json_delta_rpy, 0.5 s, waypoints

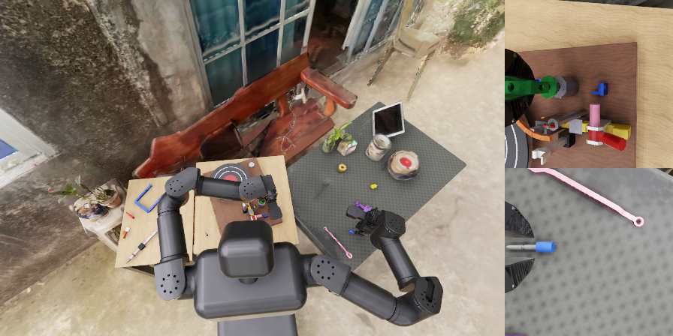R 200 -542 55, 4 8 -100, 87 -49 -1, 22. L 376 -86 164, 25 8 -96, -25 97 1, 14. Camera -93 -20 1300, 49 -3 -87, -9 -100 -2

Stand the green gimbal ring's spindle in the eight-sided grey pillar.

{"right": {"position": {"x": 0.0, "y": -0.1, "z": 0.0}}, "left": {"position": {"x": 0.0, "y": 0.0, "z": -8.2}, "grip": 0.08}}
